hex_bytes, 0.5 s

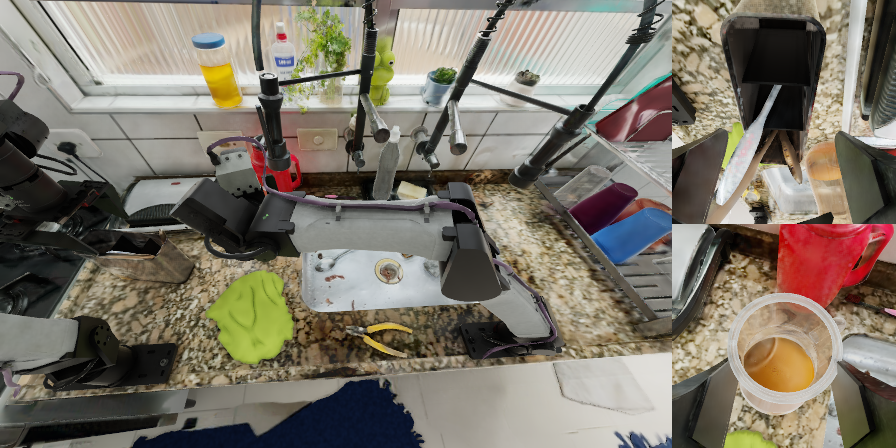R -166 394 344, -25 34 90, 95 -8 30, 72. L -452 398 272, -3 100 0, 7 1 100, 87. Camera 561, 3 79 61, 100 -3 0

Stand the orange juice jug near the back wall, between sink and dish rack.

7FC7FA7F28057F77FAA5E800800800800800800000
